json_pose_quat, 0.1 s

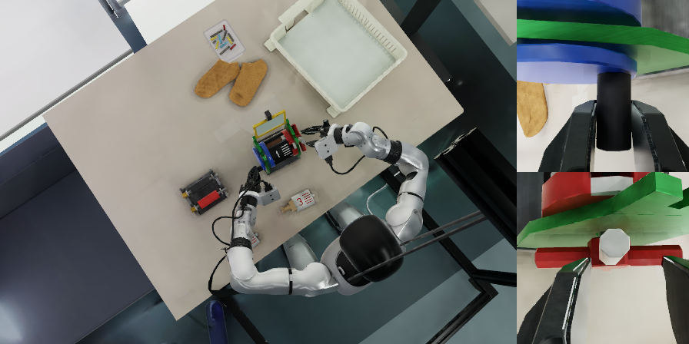R 345 -79 128, 48 60 -64, 83 -8 55, 33. L 352 99 70, 64 -63 -45, -54 5 -84, 17. Camera 188 191 1474, 11 -7 -99, -55 -84 0
{"right": {"position": [0.345, -0.079, 0.128], "rotation": [0.021, -0.601, -0.678, -0.423], "gripper": 0.033}, "left": {"position": [0.352, 0.099, 0.070], "rotation": [0.115, -0.458, 0.717, -0.513], "gripper": 0.017}}

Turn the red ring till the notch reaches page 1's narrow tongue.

{"right": {"position": [0.328, -0.077, 0.155], "rotation": [0.023, -0.621, -0.676, -0.397], "gripper": 0.035}, "left": {"position": [0.351, 0.099, 0.068], "rotation": [0.114, -0.460, 0.718, -0.510], "gripper": 0.032}}
